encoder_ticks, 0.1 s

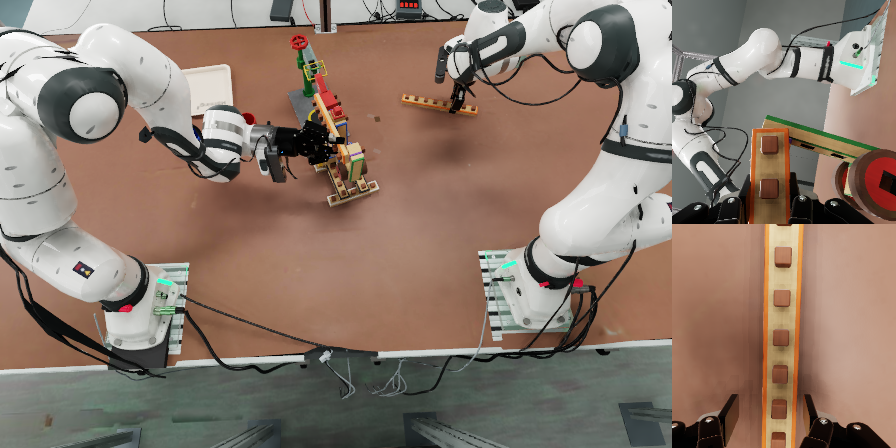R joints 5 30 5 -117 -6 146 -60, 579 -417 32, -1 0 -100, 96 -27 -1, 58. L joints -32 24 -7 -135 -117 97 -118, 300 -23 227, -20 -97 9, -19 -5 -98, 32. Camera -257 11 1030, 39 -1 -92, -5 -100 -1
2107,2385,2107,712,1985,3712,1361,58,1687,2322,1974,516,715,3149,706,32

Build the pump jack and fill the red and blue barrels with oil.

2108,2414,2103,728,1982,3732,1364,57,1687,2322,1974,516,715,3149,706,0
